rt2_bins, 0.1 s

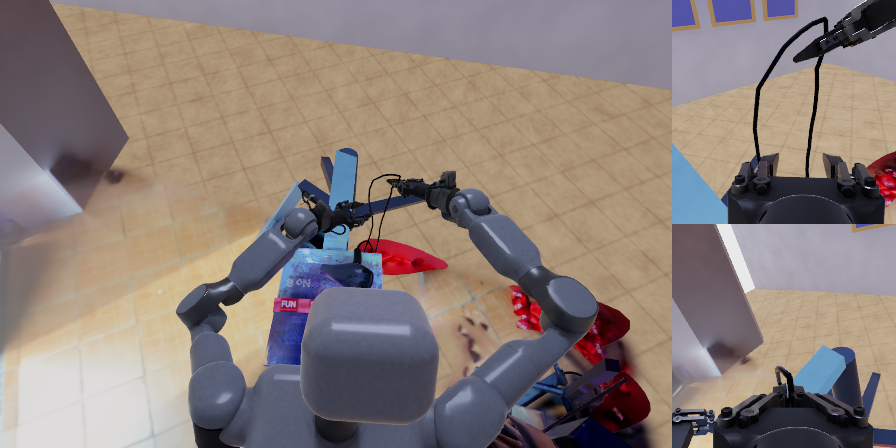R 740 -133 203, 61 67 -42, 60 -74 -30, 5. L 685 -67 115, 58 -70 -42, -77 -64 0, 52. Camera -108 -5 1193, 56 3 -83, 5 -100 0

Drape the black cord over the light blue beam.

0 128 128 128 128 128 128 255 128 128 128 128 128 128 106
